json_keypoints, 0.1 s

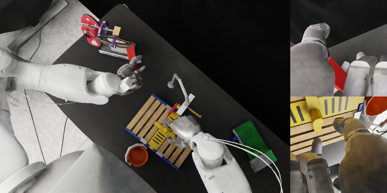R 357 -10 120, -27 20 -94, -62 -78 2, 33, tips -44 -78 196, -39 -117 196, -19 -80 96, 0 -82 92, 20 -87 81. L 483 248 170, 99 -12 0, -3 -30 -95, 64, tips -51 65 200, -50 139 200, -17 78 100, 1 80 93, 21 83 84. Camera 261 25 998, 15 14 -98, 68 -73 0
{"right": {"points": [390.2, -33.6, 233.0, 373.8, 10.7, 119.5, 340.8, -30.7, 120.5], "thumb": [-43.5, -78.0, 196.4], "index": [-39.3, -117.3, 195.6], "middle": [-19.2, -79.7, 96.3], "ring": [0.2, -82.2, 92.5], "little": [20.1, -87.5, 80.9]}, "left": {"points": [363.8, 262.9, 169.5, 481.5, 236.0, 129.6, 484.4, 260.9, 209.8], "thumb": [-50.9, 64.9, 199.9], "index": [-49.6, 139.0, 200.0], "middle": [-16.7, 78.4, 100.4], "ring": [1.1, 79.8, 92.8], "little": [20.8, 82.6, 84.4]}}

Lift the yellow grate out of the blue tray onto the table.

{"right": {"points": [391.8, -33.1, 232.0, 377.8, 13.3, 118.7, 342.3, -30.0, 119.2], "thumb": [-43.4, -78.2, 196.3], "index": [-39.2, -117.0, 195.5]}, "left": {"points": [363.7, 262.9, 169.7, 481.3, 235.5, 128.4, 484.4, 261.2, 211.1], "thumb": [-50.9, 65.0, 199.9], "index": [-49.4, 138.5, 200.0], "ring": [1.2, 79.7, 92.9]}}
